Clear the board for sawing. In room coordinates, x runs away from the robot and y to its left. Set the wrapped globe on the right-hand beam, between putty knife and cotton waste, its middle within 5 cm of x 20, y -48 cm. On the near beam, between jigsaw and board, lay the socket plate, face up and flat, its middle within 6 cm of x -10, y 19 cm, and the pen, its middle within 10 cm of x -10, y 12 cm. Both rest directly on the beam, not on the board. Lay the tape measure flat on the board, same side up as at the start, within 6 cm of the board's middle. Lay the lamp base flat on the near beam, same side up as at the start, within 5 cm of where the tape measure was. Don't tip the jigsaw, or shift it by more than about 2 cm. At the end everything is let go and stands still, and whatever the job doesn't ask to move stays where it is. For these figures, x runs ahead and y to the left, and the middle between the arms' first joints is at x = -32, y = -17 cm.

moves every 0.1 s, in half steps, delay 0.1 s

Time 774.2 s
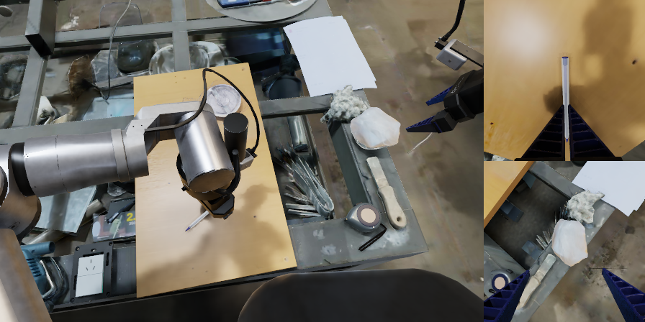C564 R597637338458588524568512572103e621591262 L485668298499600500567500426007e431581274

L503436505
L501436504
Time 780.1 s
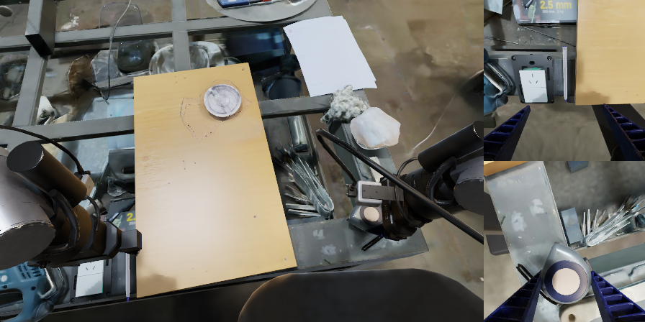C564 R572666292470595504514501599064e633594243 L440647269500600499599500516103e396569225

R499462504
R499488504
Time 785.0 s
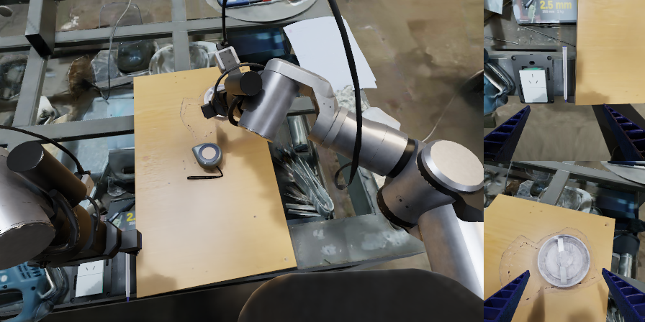C564 R494654367468570565590500544103e567602285 L440647269500600499599500516103e396569225

hold
hold
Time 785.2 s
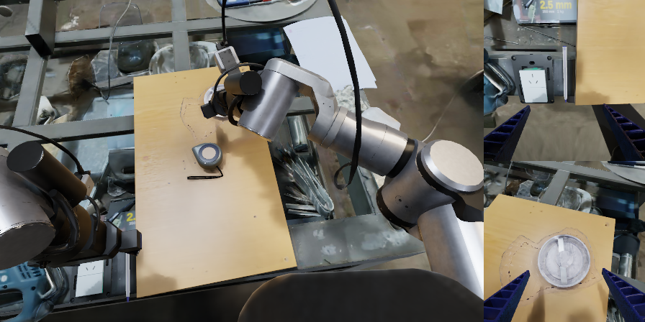C564 R494654367468570564590500544103e567602285 L440647269500600499599500516103e396569225

R493524505
R488546512
R495556509
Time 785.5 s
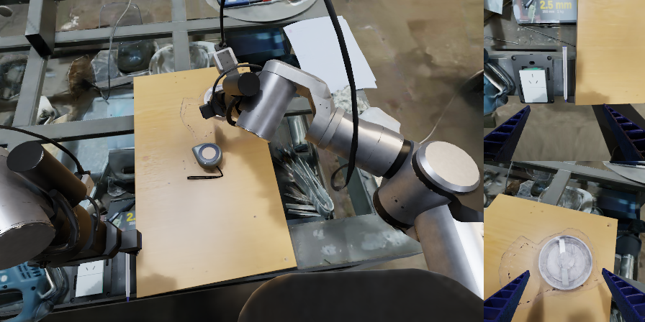C564 R492658368468569564589500545103e565604284 L440647269500600499599500516103e396569225

R499550506
R500540502
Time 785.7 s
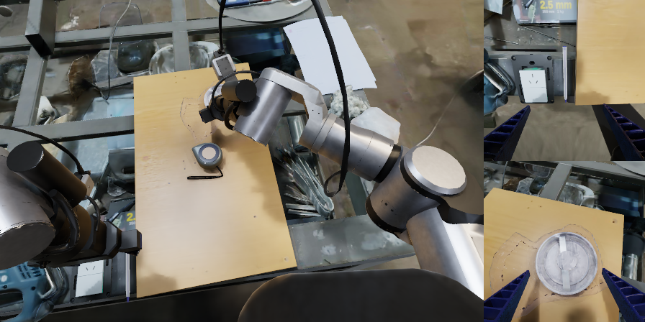C564 R492662369468570564590500544103e563605284 L440647269500600499599500516103e396569225

R500532500
R497518510
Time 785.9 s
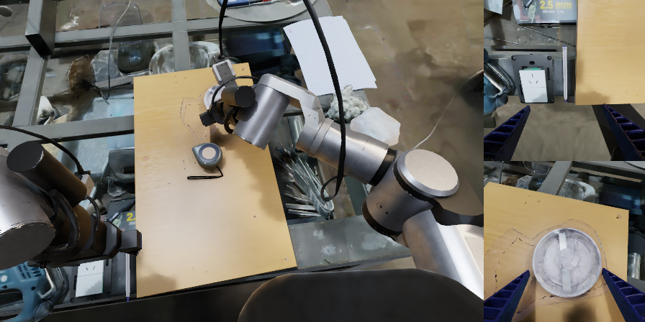C564 R491666369468570564590500544103e562607284 L440647269500600499599500516103e396569225

R491508519
R490500525
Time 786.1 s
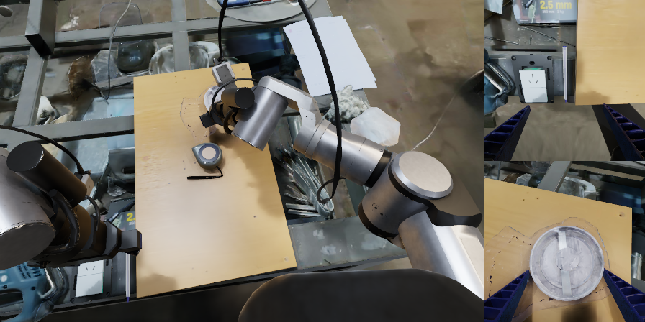C564 R491668370468570564589499545103e560608283 L440647269500600499599500516103e396569225

R490500525
R496500516500500502460
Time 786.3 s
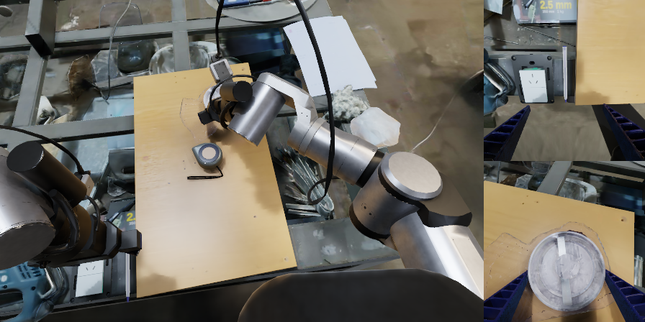C564 R490668372468570564589499545103e556607283 L440647269500600499599500516103e396569225

R501498506500502502460
R502498502500502500460
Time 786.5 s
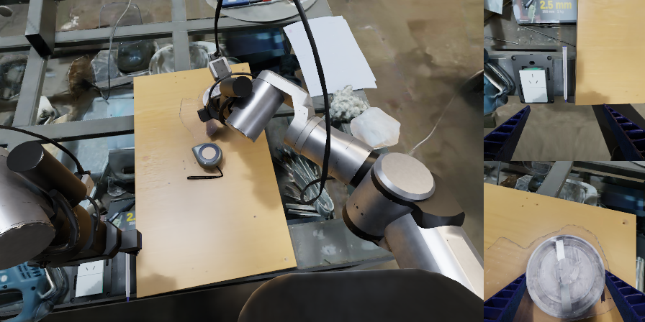C564 R489668373468570564589500545100e554607282 L440647269500600499599500516103e396569225

R500498500500500500460
R503474490502500500460
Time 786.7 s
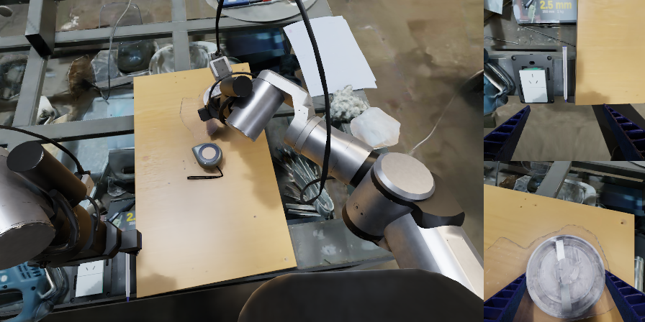C564 R490668374468570564590500544100e555607282 L440647269500600499599500516103e396569225

R507450481
R505442477
